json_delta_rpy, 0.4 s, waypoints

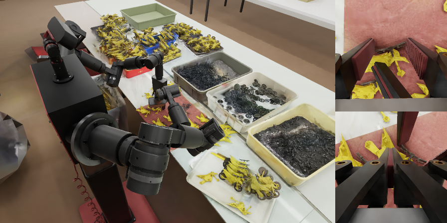R 388 189 30, 23 58 -78, 93 -38 0, 0. L 429 187 23, 1 -1 -100, 25 -97 1, 50. Camera -104 -704 956, 40 61 -69, 84 -55 1

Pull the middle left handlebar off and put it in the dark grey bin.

{"right": {"position": {"x": 0.5, "y": -1.3, "z": -1.5}, "rotation": {"roll": -0.6, "pitch": 0.2, "yaw": 0.1}}, "left": {"position": {"x": -0.7, "y": 2.0, "z": 11.2}, "rotation": {"roll": 0.1, "pitch": 0.0, "yaw": 0.0}, "grip": 0.45}}
